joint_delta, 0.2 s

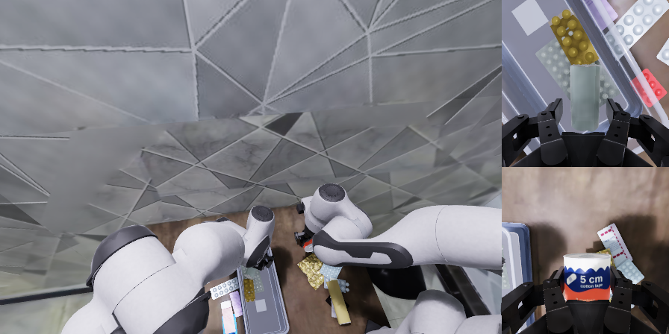R joints 1 -13 -31 -155 -11 143 -17, 343 -174 151, 0 0 -100, 19 -98 0, 51. L joints -19 18 26 -138 -20 146 126, 306 29 51, -11 6 -99, 42 91 0, 55. Camera -42 72 1067, 63 -4 -77, -4 -100 1

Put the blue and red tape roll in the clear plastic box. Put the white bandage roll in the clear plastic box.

R500500500500500500500460 L478410537484581443429501
